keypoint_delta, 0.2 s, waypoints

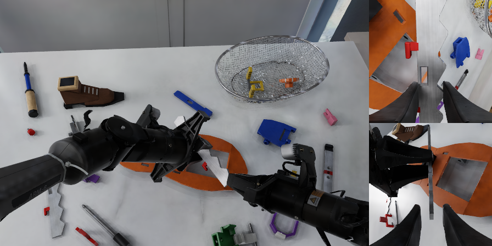R 101 529 227, -73 45 51, 64 70 31, 24. L 33 543 299, 63 70 32, 56 -70 43, 28. Camera 643, 0 83 56, 100 0 0

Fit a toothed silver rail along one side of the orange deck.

R493502510503502501497496498 L500500500484519488516481512
